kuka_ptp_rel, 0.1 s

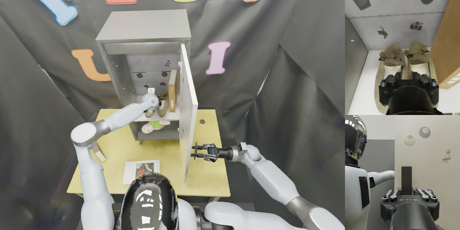R joints -32 -6 -15 118 98 16 -70, 290 -144 525, 0 99 17, 100 0 0, 30. L joints -41 -64 75 -75 -148 29 -59, 733 77 391, 67 -1 -74, -1 -100 0, 31. Camera -71 -62 1250, 63 2 -78, 0 -100 -2

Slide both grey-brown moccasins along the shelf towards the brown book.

R: GRIP(0.0)
L: PTP_REL {A1 0.02, A2 -0.02, A3 -0.05, A4 0.00, A5 -0.05, A6 -0.06, A7 0.00}
L: GRIP(55.5)
